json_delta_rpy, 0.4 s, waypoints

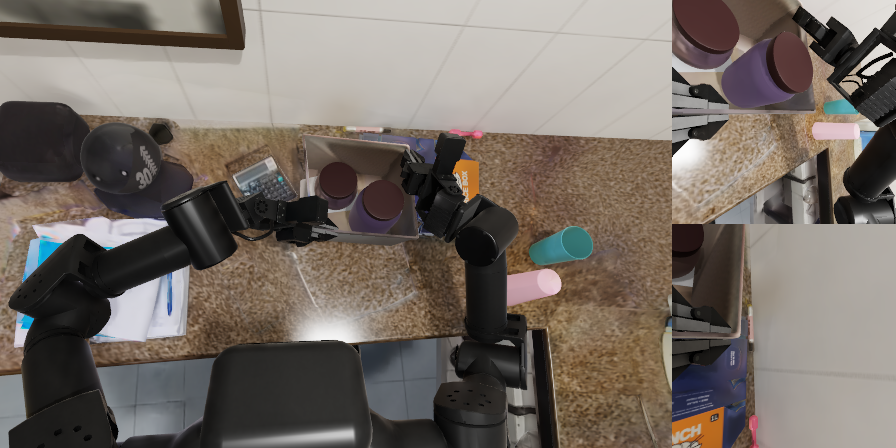R 552 -277 202, 81 9 -57, 1 -99 -14, 7. L 371 -83 201, -1 -77 -64, -99 8 -8, 6. Camera 161 -7 992, 27 -11 -96, -3 -99 11

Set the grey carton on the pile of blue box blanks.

{"right": {"position": {"x": 53.4, "y": -125.5, "z": 1.5}, "rotation": {"roll": -0.1, "pitch": 0.0, "yaw": -2.1}, "grip": 0.00}, "left": {"position": {"x": 60.7, "y": -119.3, "z": 0.3}, "rotation": {"roll": 0.1, "pitch": -0.2, "yaw": -1.6}, "grip": 0.00}}
